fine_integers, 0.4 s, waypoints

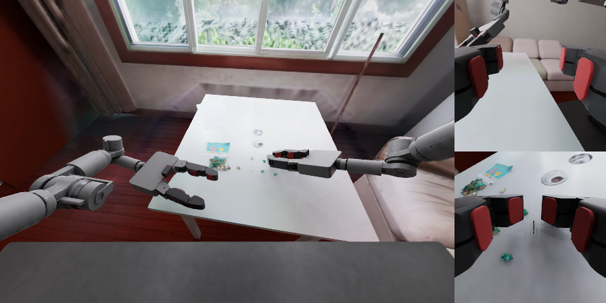R 649 -228 31, 54 67 -51, 65 -72 -26, 14. L 424 70 113, -33 -94 -1, -94 33 0, 106. Base. Camera 139 -1 646, 67 0 -75, 0 -100 0
64915,-22809,3141,-22301,-6745,-11028,1397,42450,7000,11333,9577,-13579,9583,10600,0,0,0

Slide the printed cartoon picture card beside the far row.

65048,-22632,3678,-22239,-6804,-11108,4610,42475,6984,11316,9597,-13581,9575,10544,-1,0,1
